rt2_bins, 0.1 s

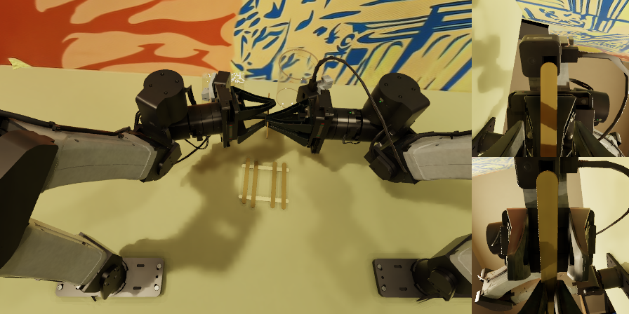R 252 1 183, 8 100 -3, -20 -1 -98, 8. L 275 12 178, 21 -98 -6, 20 -1 98, 34. Camera -13 70 587, 43 0 -90, 0 -100 1

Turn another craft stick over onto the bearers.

0 128 128 128 128 128 128 246 127 127 129 128 128 128 175
